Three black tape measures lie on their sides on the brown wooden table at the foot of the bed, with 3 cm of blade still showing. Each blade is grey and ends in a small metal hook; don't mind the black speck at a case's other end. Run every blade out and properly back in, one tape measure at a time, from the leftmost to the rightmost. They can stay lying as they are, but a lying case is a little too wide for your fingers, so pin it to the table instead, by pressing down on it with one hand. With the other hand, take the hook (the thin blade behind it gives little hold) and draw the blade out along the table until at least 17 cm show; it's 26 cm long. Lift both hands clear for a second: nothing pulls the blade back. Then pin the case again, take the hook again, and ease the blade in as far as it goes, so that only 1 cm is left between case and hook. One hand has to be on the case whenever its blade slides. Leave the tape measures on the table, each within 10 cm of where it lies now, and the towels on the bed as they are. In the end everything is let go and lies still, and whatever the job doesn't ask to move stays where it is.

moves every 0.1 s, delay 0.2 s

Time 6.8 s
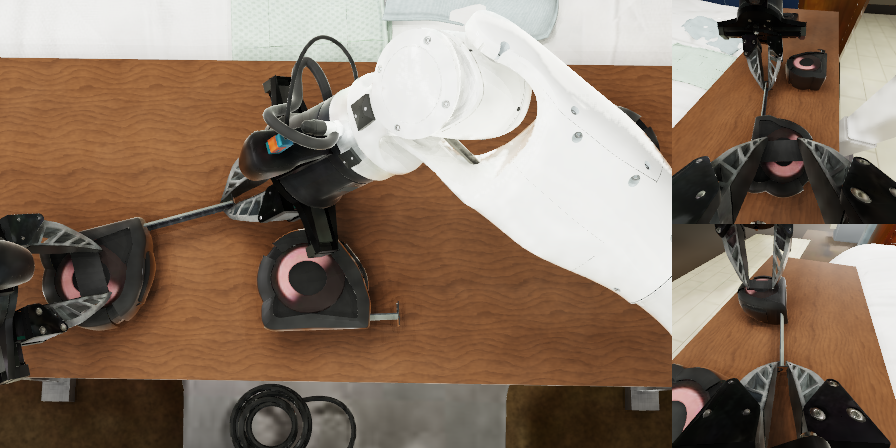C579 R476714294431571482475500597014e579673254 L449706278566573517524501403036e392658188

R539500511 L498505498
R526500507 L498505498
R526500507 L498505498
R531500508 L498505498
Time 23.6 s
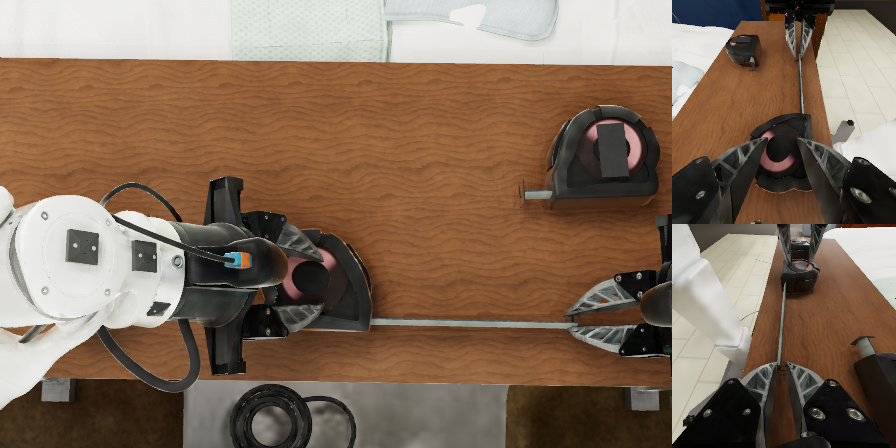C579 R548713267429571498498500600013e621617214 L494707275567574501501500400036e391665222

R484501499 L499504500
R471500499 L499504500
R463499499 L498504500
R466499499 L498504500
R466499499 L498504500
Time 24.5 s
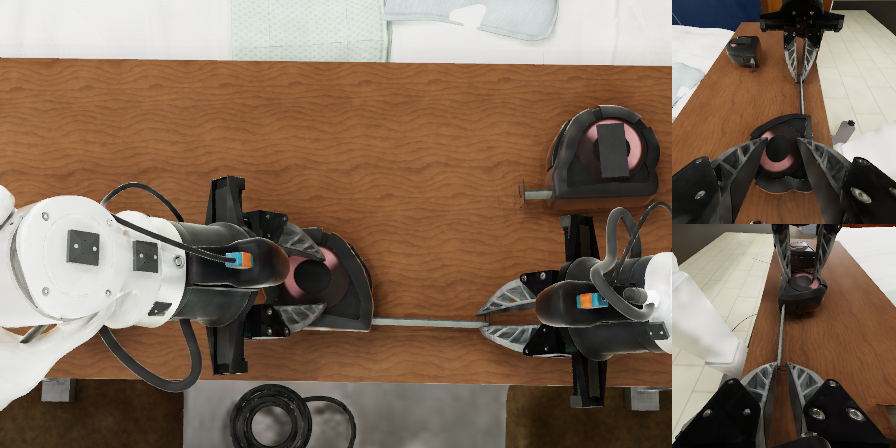C579 R528714268430571499498500600013e620634215 L495706275568574501501501400037e391665222

R468500497 L498504500
R473501497 L498504499e497495501
R474501496 L497504499e497495501
R477501496 L497504499
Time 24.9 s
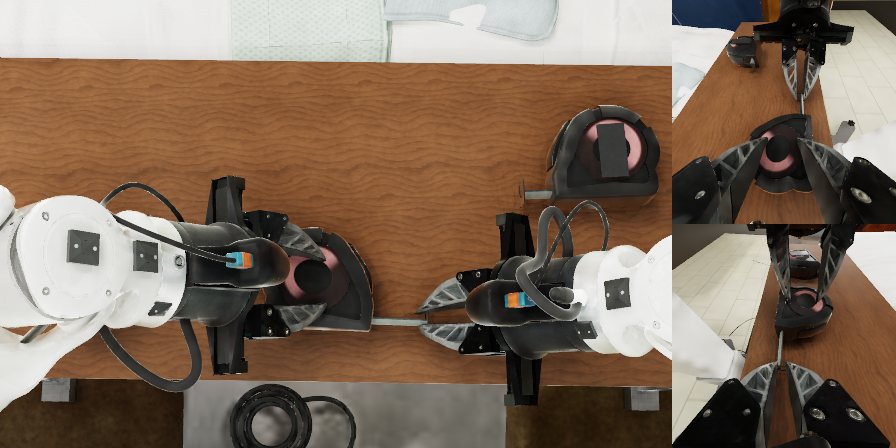C579 R516713268429571499498499600013e616647217 L495706275568574501501501400037e391665222

R482502496 L497504499
R488502496 L498504499
R492503496 L498503500
R496503495 L498503500
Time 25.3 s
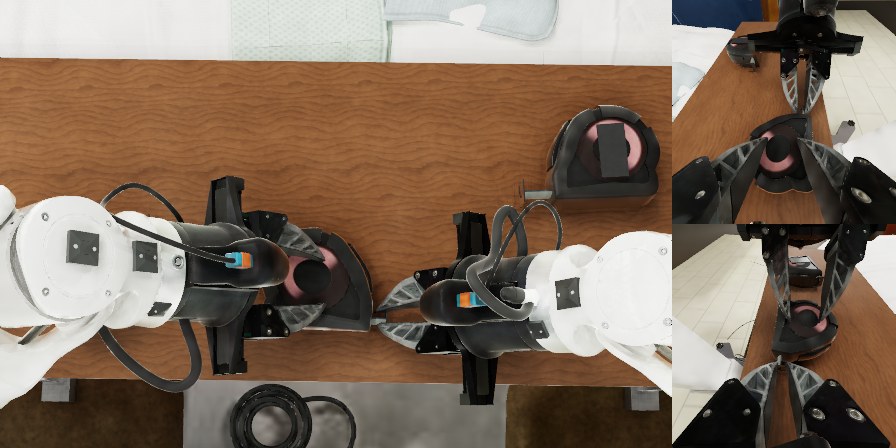C579 R508713269429570500498499600013e613654220 L494707275567574501501501400037e391664222

R498503495 L498503500
R499503496498500499514 L498503500
R499503496498500499509 L498503500
R499502495499499500507 L498503500
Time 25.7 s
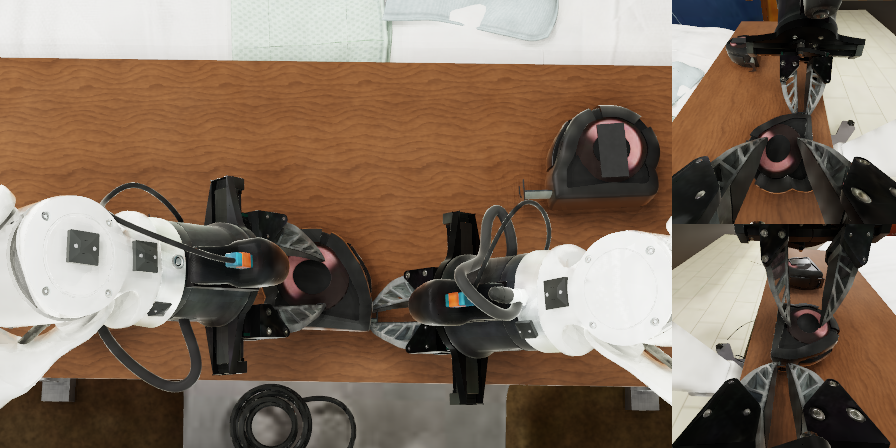C579 R506713269429571500498499600014e612656220 L494707275567574501501500400037e391664222

L498503500
L498503500
L498503500
R505498500 L498502500
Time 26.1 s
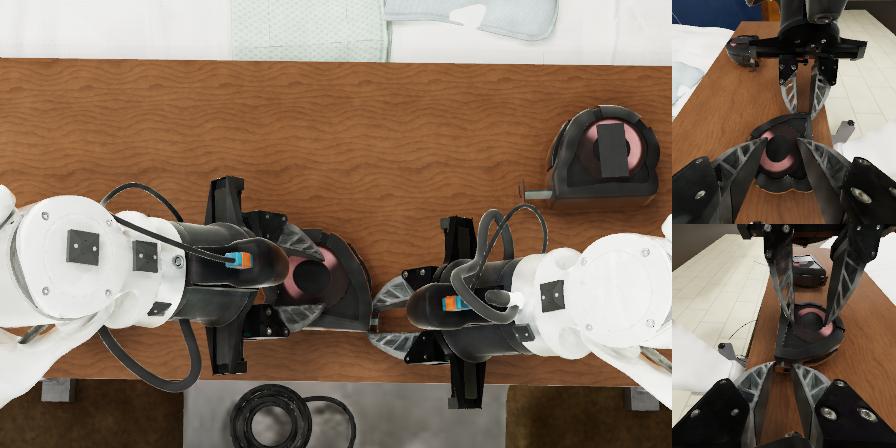C579 R506714267429571498498500600023e612656220 L494707275567574501501500400037e391664222

R509495500 L498500500
R511489500500500500514 L498493500
R511484500500500500514 L499487500
R510481501500500499509 L499482501
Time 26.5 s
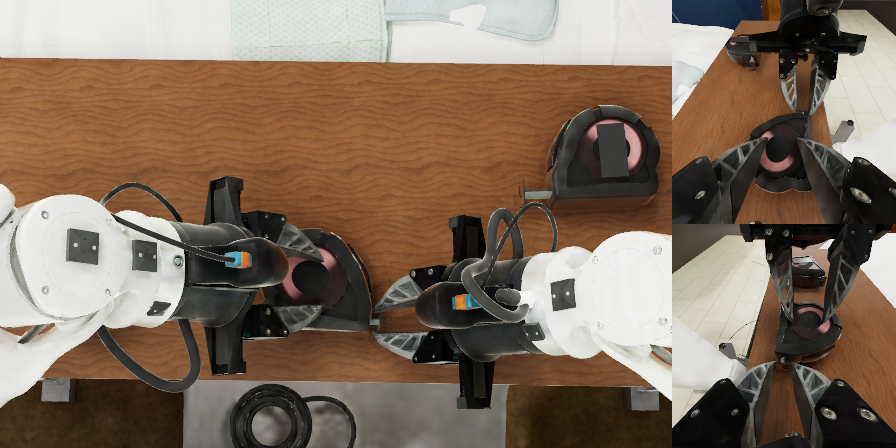C579 R508712267429570498497500600025e613654220 L494706275567574501502499400036e391664222

R509480502 L498481501
R505488503 L498488502
R503496503 L500494502
R501500501 L501497501
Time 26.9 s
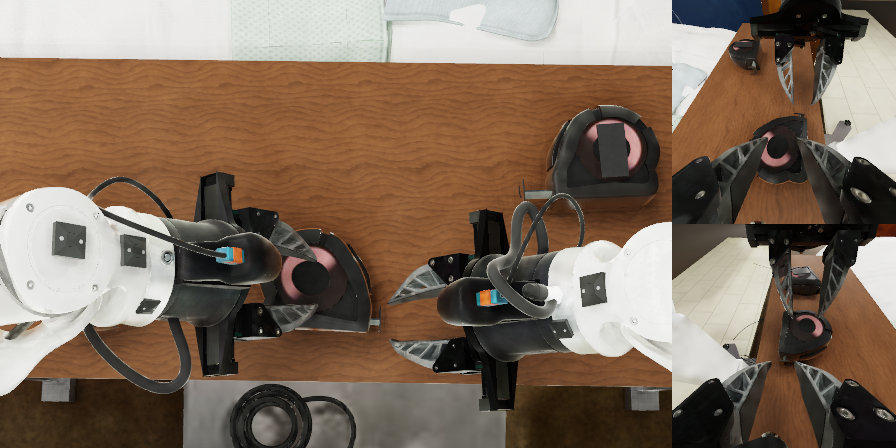C579 R511705267429571497497501600036e616648219 L493702275566575500502499400036e390662223

L501497501
L501497501
L501498501
hold
hold
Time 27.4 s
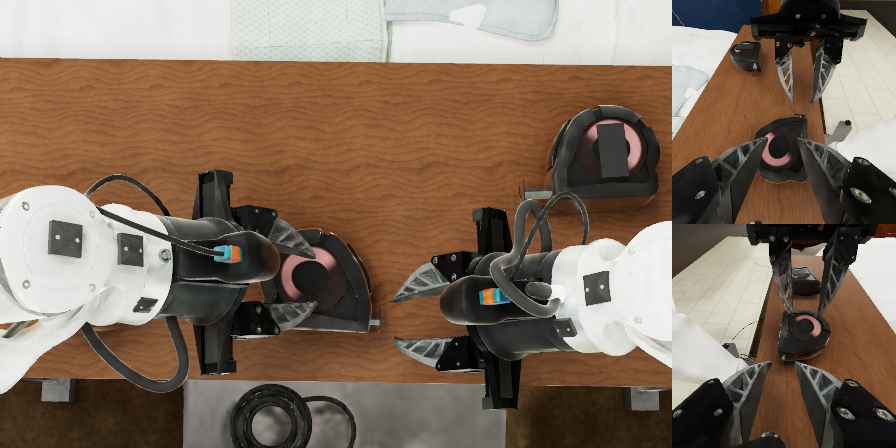C579 R511705267429571497497501600036e616648219 L493701275567575501502499400036e390662223

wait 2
R497505500501505500500 L503506501500504499500
R493510500501509500500 L506512503500508499500
R491516495499506501500 L503514504500505501500
R489518495 L500511502
R491516497 L500509500
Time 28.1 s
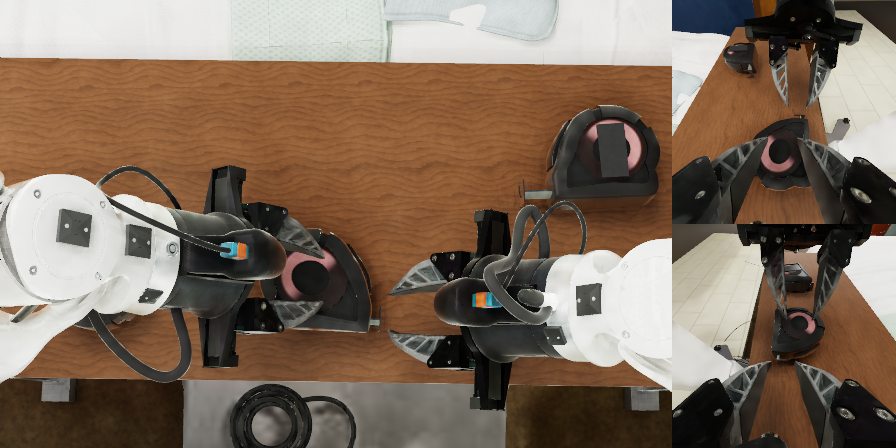C579 R510707268430571505505498600036e616649218 L494703276567574497495500400036e391663225

R493512498 L499509500
R496508499499500500488 L499508500
R498505498499500500488 L499507500
R498501499500500501468 L500505500
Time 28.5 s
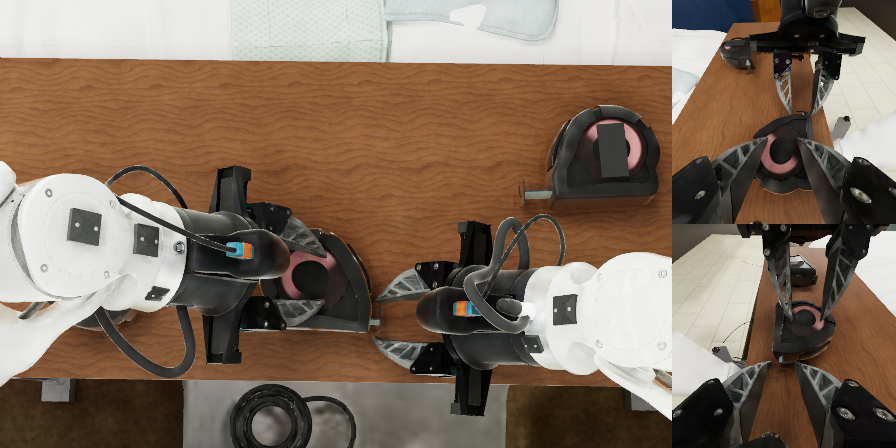C579 R508713268430571505506499600034e614653218 L494706276567574497494501400036e391664226

R499501499500499501474 L500504500
R499501496499499500487 L499504500
R499501496498499500487 L499504500
R499501496499500500487 L499504500
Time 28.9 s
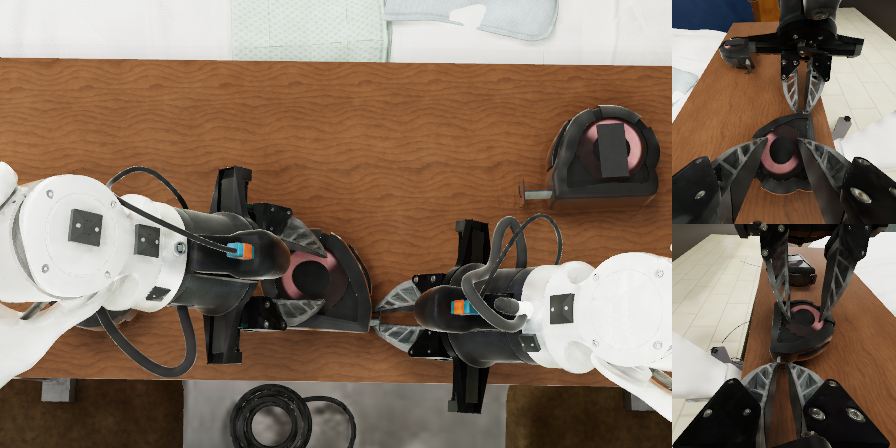C579 R507713268429571505506498600013e613653218 L495706276567574497494501400036e391664226

R497501497 L499504500
R496501497 L499504499
R496501497 L499504499
R496501497 L499504500
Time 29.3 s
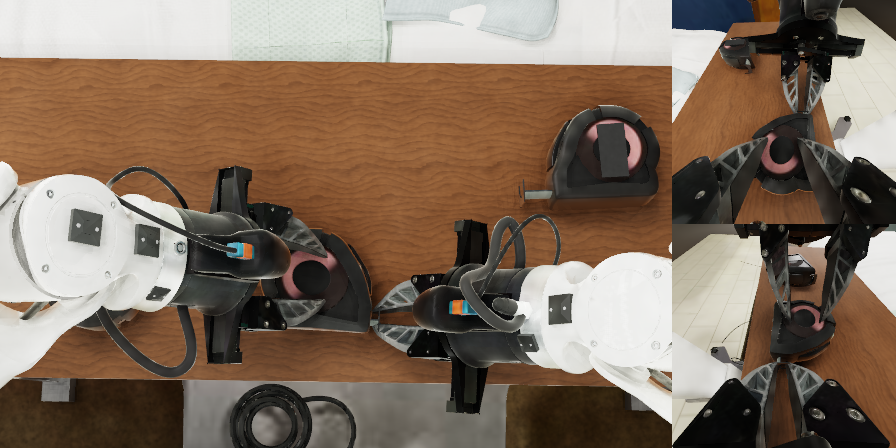C579 R507713268430571506506498600013e613654218 L495706276567574497494501400036e391664226

R496501497 L499504500
R497501497 L499504499
R497501497499499501514 L499504499
R497501497499499501509 L499504500
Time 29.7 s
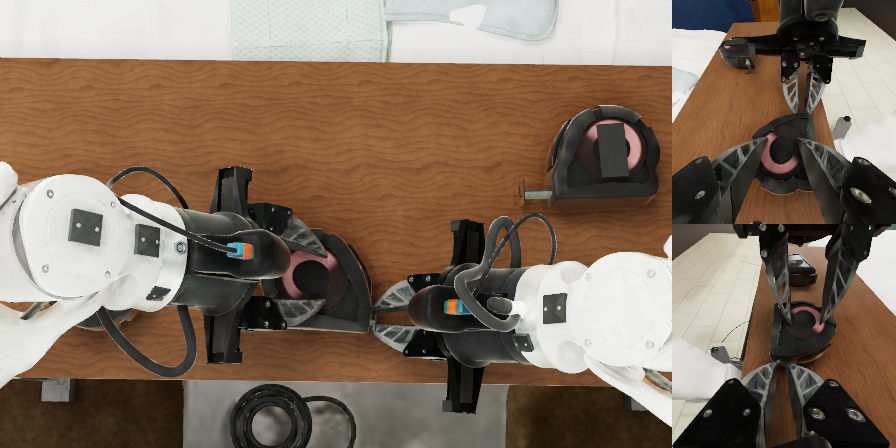C579 R506713268430571505506499600013e613655218 L495706276567574497494501400036e391664226

R497500497499499501506 L499504500
L499504499
L499504499
L499504499
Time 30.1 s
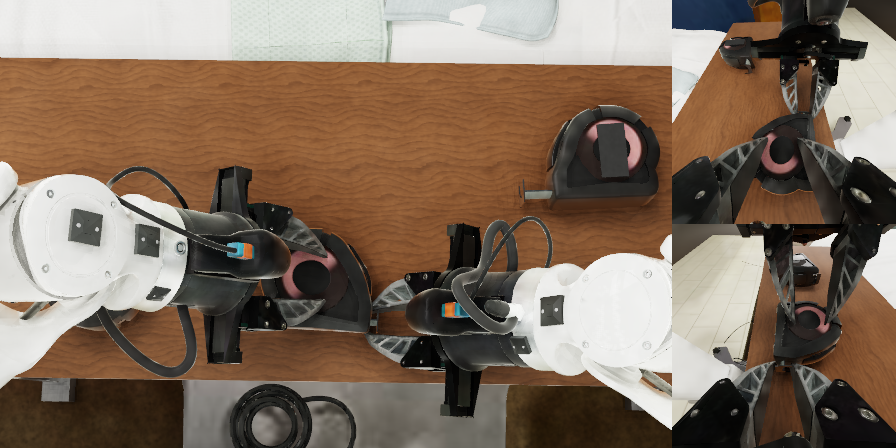C579 R506714267429571504505500600023e613655218 L495706276567574497494501400036e391664226

R504497501 L499502499
R509494500 L499501499
R512489500500501499514 L499494500
R513485501500501499514 L499488500
R512482503501500499509 L497484501
R511482503 L495485500
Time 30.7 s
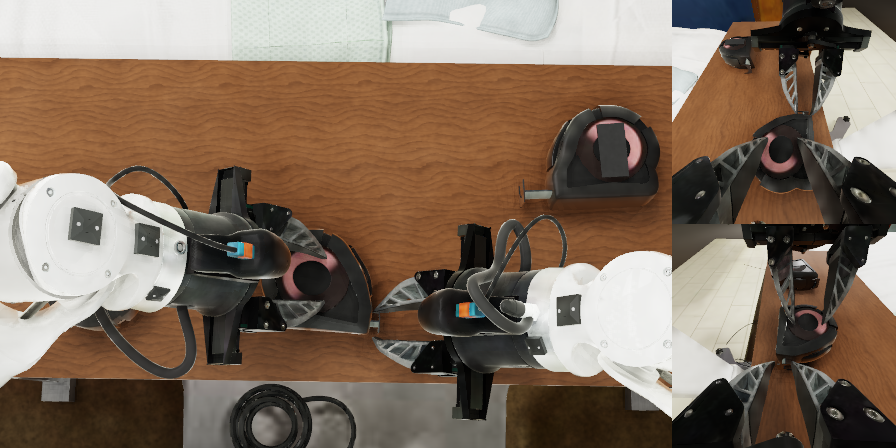C579 R508710266429570503505501600031e614651218 L494705276567574496495500400036e391664226

R507489503 L496491501
R505497503 L498497501
R503500503 L500500500
R502500503
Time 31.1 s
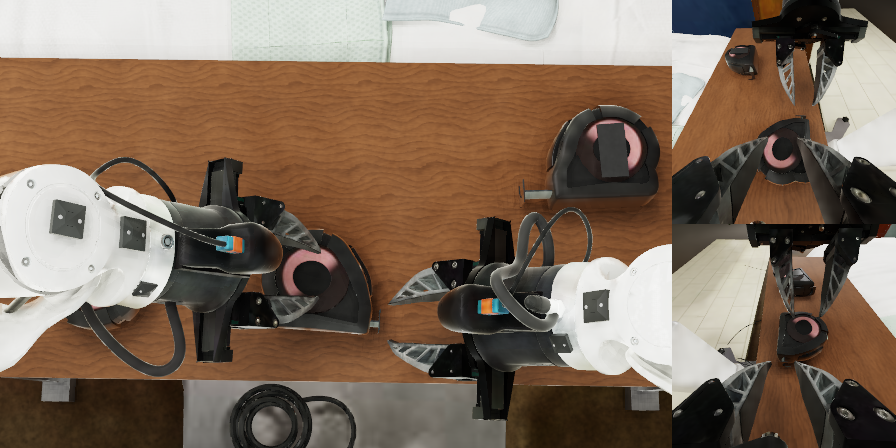C579 R511705266429570503505501600036e617646217 L493700276567574497495500400036e390662226

R502500503
R502500503
R501501502
R501501502
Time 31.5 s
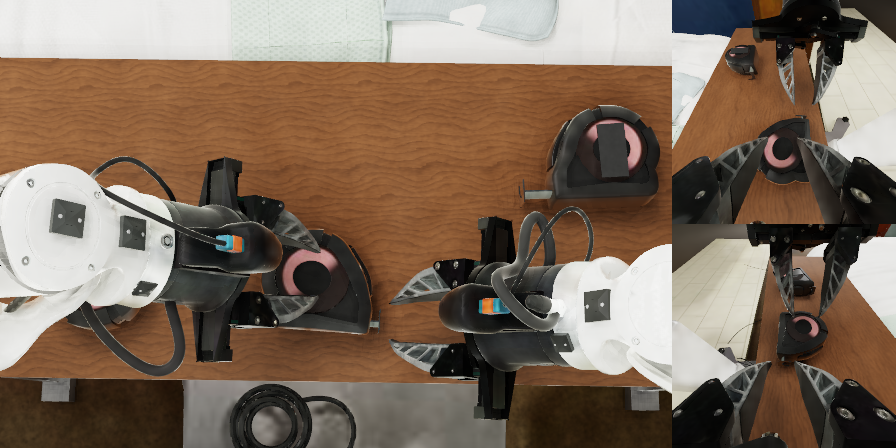C579 R511704267429570503505501600036e617645217 L493700276567574497495500400036e390662227

hold
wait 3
R508493506 L506499503
R515486511 L513497506499500499500
R530486523501499498500 L525497512500499498500
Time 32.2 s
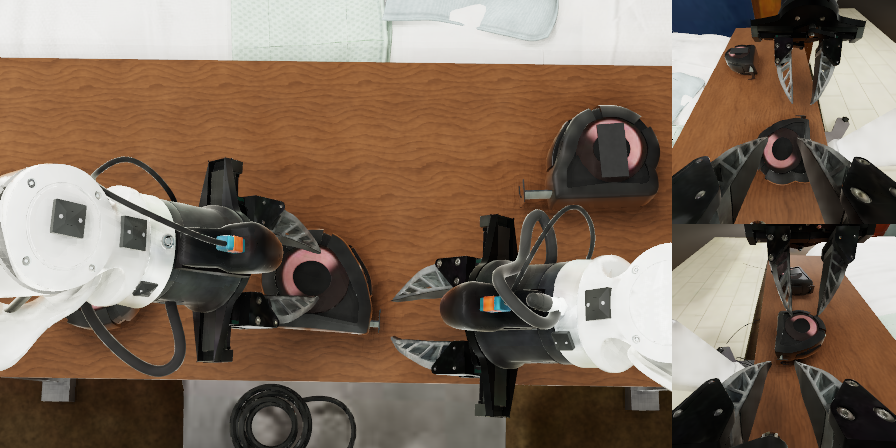C579 R511704267429570503505500600036e617644217 L494700276567574496495500400036e391663227

R541489530 L534499516
R547492536501500497500 L539500516500499498500
R547495536500500497500 L539501517
R546495536500499498500 L539503518500499499500
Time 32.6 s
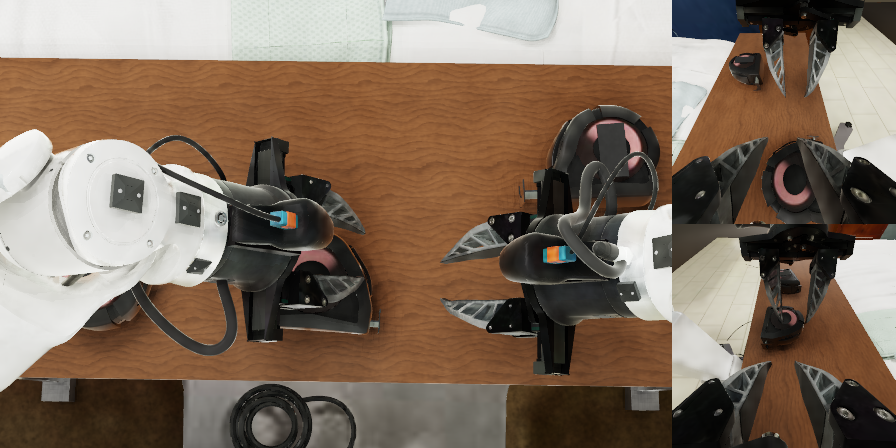C579 R523699276430571502503500600036e619638217 L505700281568573497496500400036e399670235

R545496536 L539503518500498498500
R544498537501499499500 L539505518
R543500536 L538506517500499499500
R538501533501500499500 L535506516500499499500
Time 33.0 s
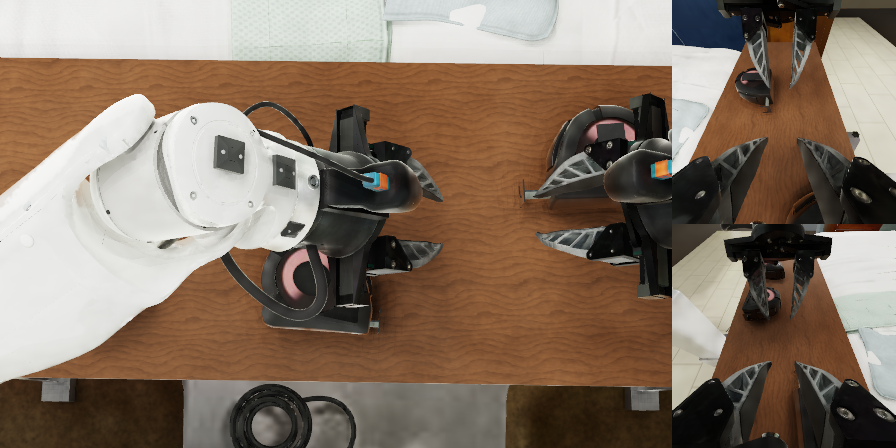C579 R543698289432573501502501600036e619637219 L521701287570572498498500400036e412677245

R534503529 L531507514500498499500
R522505520501499500500 L521508511
R514507514 L513507506
R505505505 L505504504
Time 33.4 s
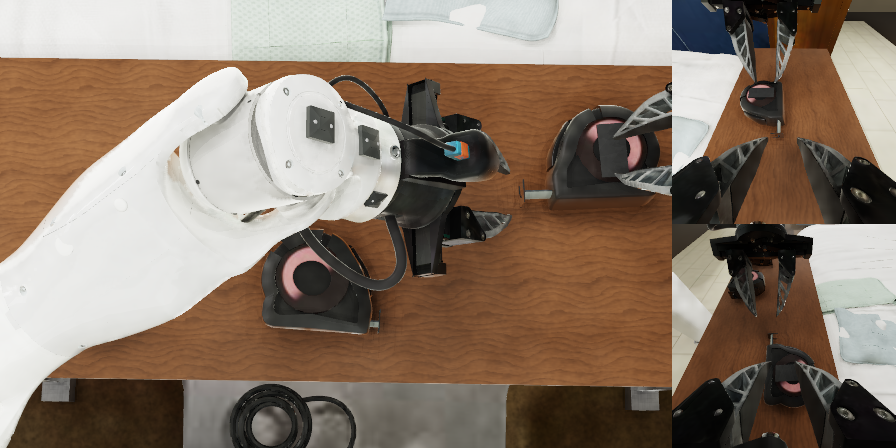C579 R558699301433575501501500600036e617642224 L534703293571571500500500400036e424680251

R500502501 L502502501
R498500499
hold
hold
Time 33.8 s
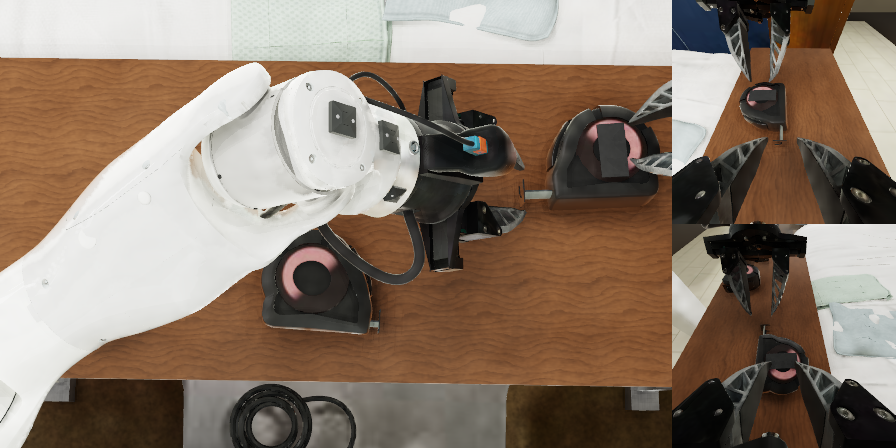C579 R561701303433574501501499600036e616644226 L536704294571571500500500400036e427681252

hold
R492505499499499500500 L503507501
R484510500499498500500 L506512501500499499500
R487511500 L507517500
R494510501 L507519499
R500508501 L505516499
R500508500e501495502 L504513499
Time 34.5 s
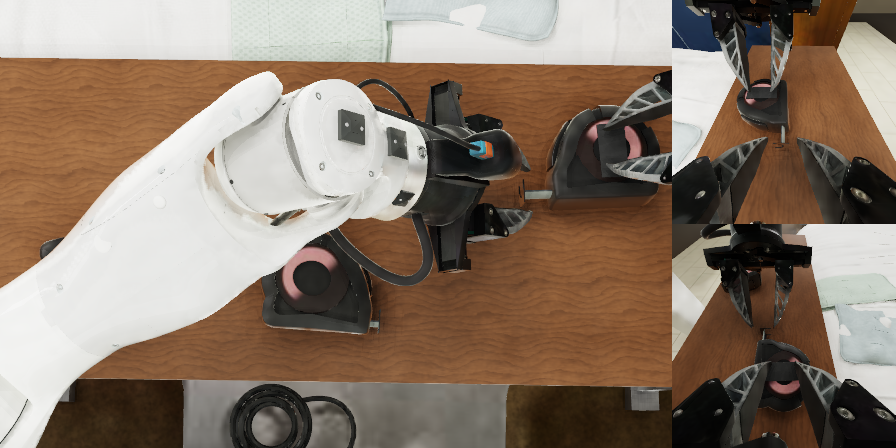C579 R557704303433574499499500600036e615647228 L539709295571570501501500400036e428682250

R500507500e502494502 L502508500500500500488
R503505501 L500505499499500501488
R503505501 L500501500500500500468
R503505501 L500500500500500500474
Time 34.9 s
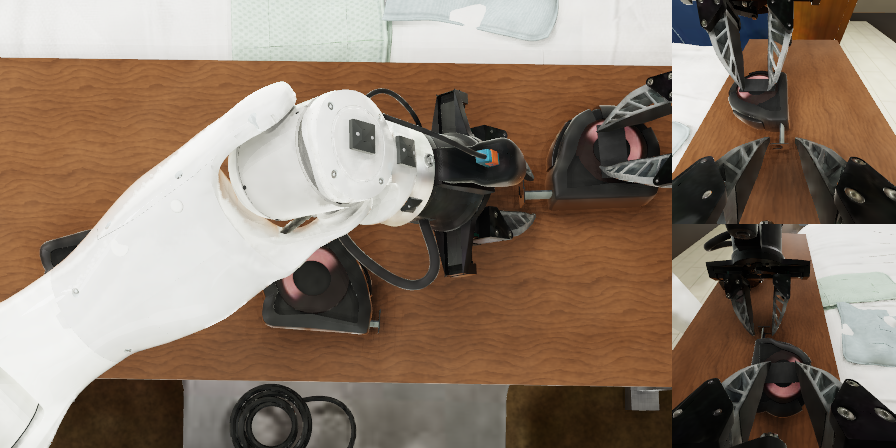C579 R556706303433574499498500600036e615646228 L540714294571570501501500400029e430683249

R503505501 L500500498499500500487
R503505501 L500500498499500500487
R503505501 L500500498499500500487
R503505501500504499500 L489500500500503500490
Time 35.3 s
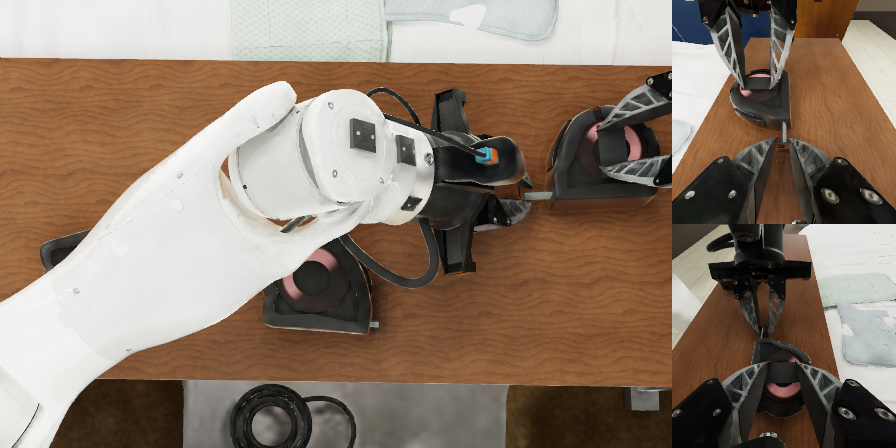C579 R556706303432574499498500600037e615646228 L540714295571571501502500400014e429683249

R503505501500506499500 L478500502500506500490
R503505500500506499500 L469500503500505500490
R503505499499505499500 L465500505500503500490
R502505499499504499500 L462500507501502500490
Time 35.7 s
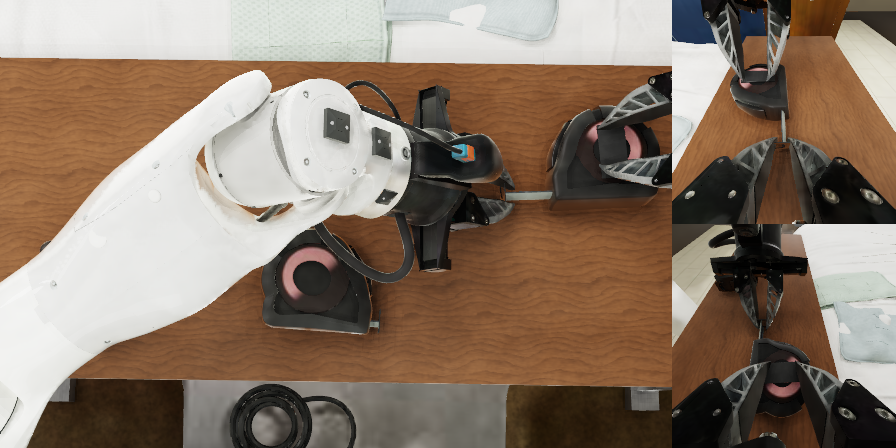C579 R556706303432574502502499600037e616645227 L534714295571570497496499400014e425681249

R502505499 L474500507
R502505499 L473500507
R502505498 L467500507
R502505498e502495500 L460500508
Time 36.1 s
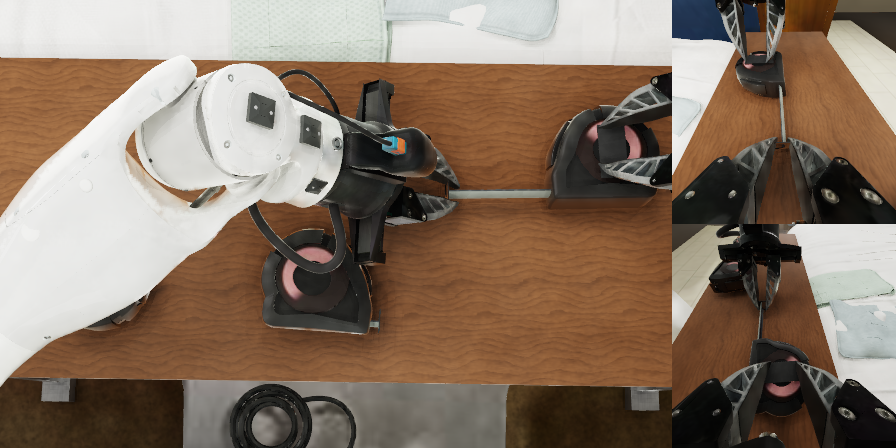C579 R556706304433574504506499600037e616644226 L523714295571570494492499400014e416678247

R503505498 L473500508
R503504499 L472500508
R503505499 L467500507
R503505498 L471500508e488496489
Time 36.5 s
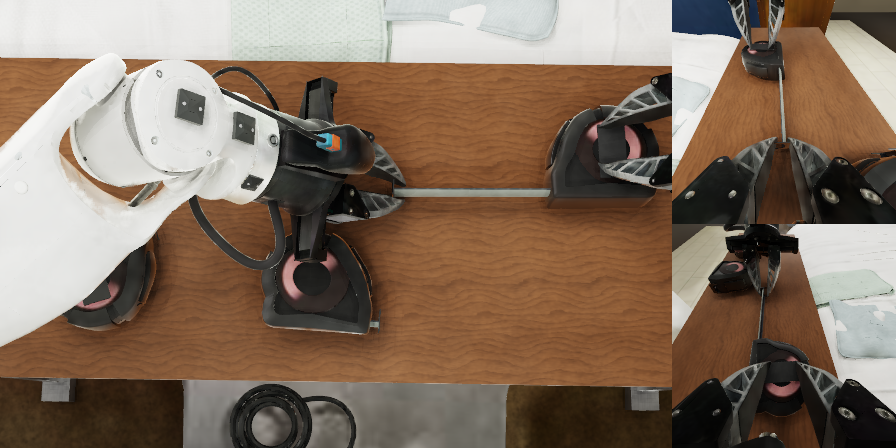C579 R556706304432574505506499600037e616643226 L511714296571570493492499400014e408675244

R503505498 L480500507e495499492
R503505498 L484500507
R503505498 L488500507501498501523
R503505498 L494500507501498501523
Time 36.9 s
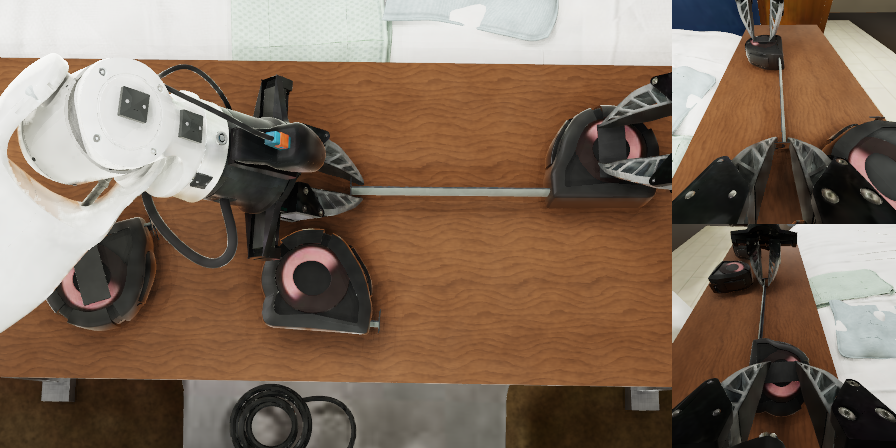C579 R556706304432574505506499600037e616643226 L502714296571570493492499400014e404673240

R503505498 L497500506501499501519
R503505498 L498500504
R503505498 L498501503
R503505498 L499501502
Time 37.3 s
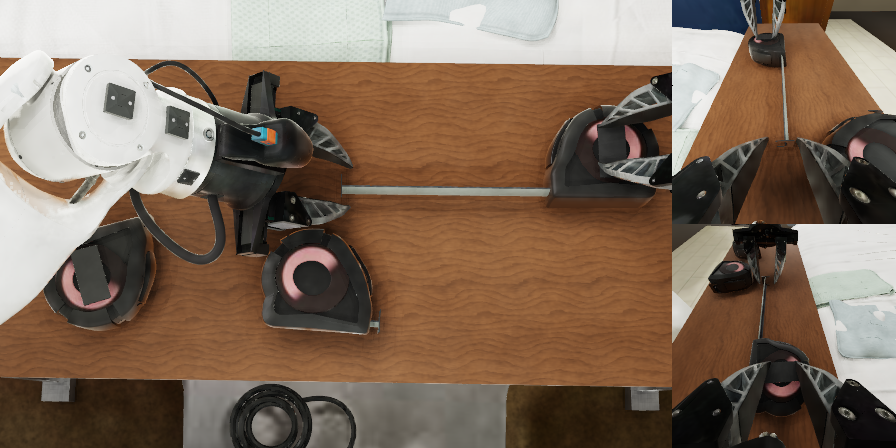C579 R556706304432574505506499600037e616643226 L500714297571570494493499400036e403672239

R503505498
R503497498 L500492501
R503490498 L500484501
R502483499 L500474501
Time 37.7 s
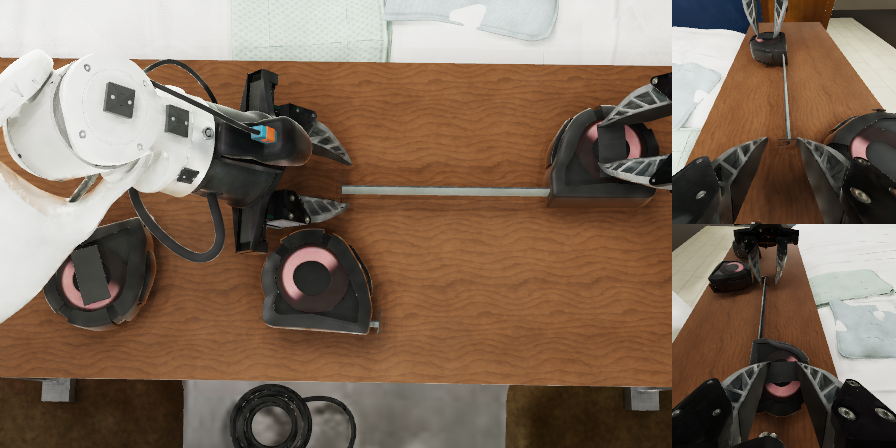C579 R556706304433574505506500600037e617642226 L500714298571571495493499400036e403672240

R501480501 L498471500
R501488501 L499481501
R502495501 L500493501
hold
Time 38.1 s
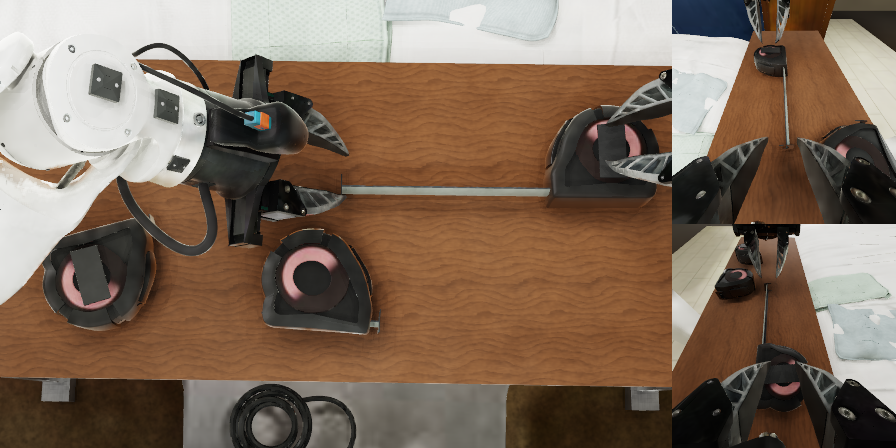C579 R556701303433574504506500600037e617641226 L499705298571571495494499400036e402670241

hold
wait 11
R500502500500499500500 L501502497500500500492
R500505500500497500500 L502504494500500500492
R499508500500497500500 L501509494500500500495
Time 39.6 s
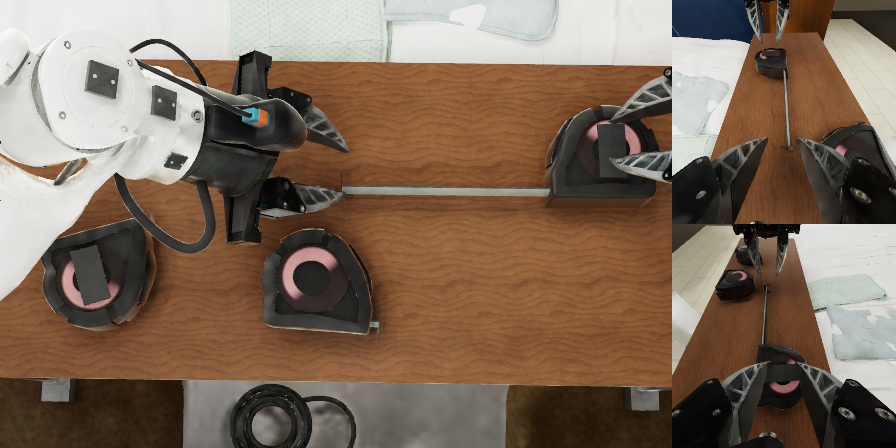C579 R557700303433574504506500600037e617640226 L499704298571570495493500400035e402670241

R498510500 L500512496
R498511500 L500516499
R498512500 L500519500
R498511499 L500517500
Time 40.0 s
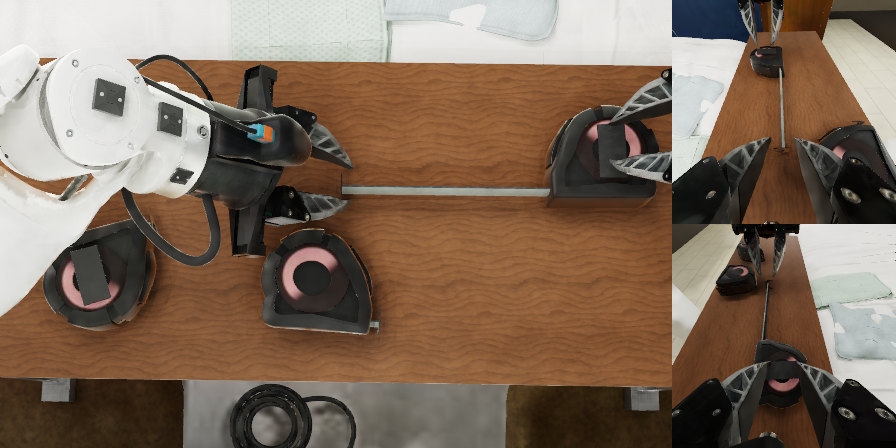C579 R557703303433574503504500600037e617642227 L500707296571570495493500400029e402671240

R498509499 L500514500
R498508499 L500509501500499500495
R498507499 L500506500500499500495
R499505499 L499503501500500501473
